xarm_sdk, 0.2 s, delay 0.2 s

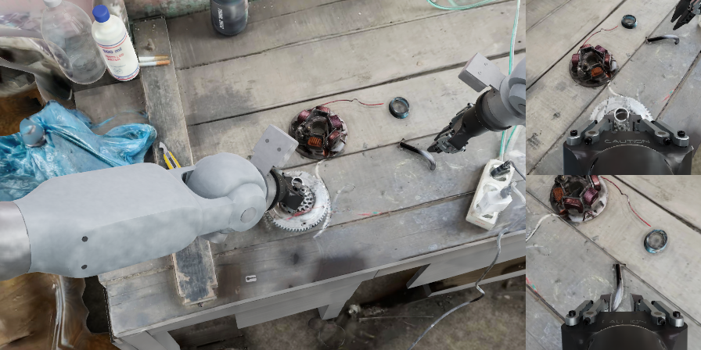R 541 -342 62, 23 20 -95, 64 -76 0, 27. L 489 -55 124, 33 -43 -84, -78 -62 1, 21. Camera 111 87 1006, 42 -9 -90, -22 -98 0
right.set_servo_cartesian([540.8, -341.5, 61.7, -179.8, -17.9, 40.1])
right.set_gripper_position(227)
left.set_servo_cartesian([489.1, -55.4, 124.5, 179.2, -32.9, -51.0])
left.set_gripper_position(175)

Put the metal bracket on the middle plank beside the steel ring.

right.set_servo_cartesian([544.9, -337.2, 27.0, -179.9, -18.0, 38.9])
right.set_gripper_position(232)
left.set_servo_cartesian([549.7, -32.1, 123.7, 179.9, -32.9, -50.9])
left.set_gripper_position(0)
